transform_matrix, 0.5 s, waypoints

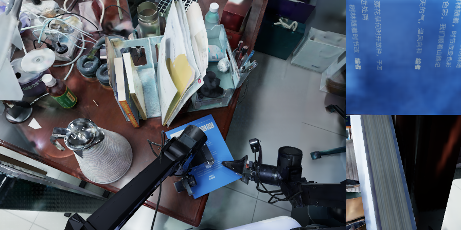R 256 -190 12, 47 81 -36, -19 -31 -93, 52. L 275 -38 20, -1 -6 -100, -98 -18 2, 60. Camera 151 8 779, 38 -8 -92, -22 -97 0
right matrix: 0.862 -0.194 0.469 0.256 -0.508 -0.306 0.805 -0.190 -0.013 -0.932 -0.362 0.012; gripper: 0.052
left matrix: 0.177 -0.984 -0.008 0.275 -0.982 -0.177 -0.061 -0.038 0.059 0.019 -0.998 0.020; gripper: 0.060

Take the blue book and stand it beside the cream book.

right matrix: 0.864 -0.184 0.469 0.256 -0.504 -0.298 0.811 -0.190 -0.010 -0.937 -0.350 0.021; gripper: 0.000
left matrix: 0.145 -0.988 0.060 0.267 -0.951 -0.156 -0.266 -0.004 0.272 -0.018 -0.962 0.113; gripper: 0.048
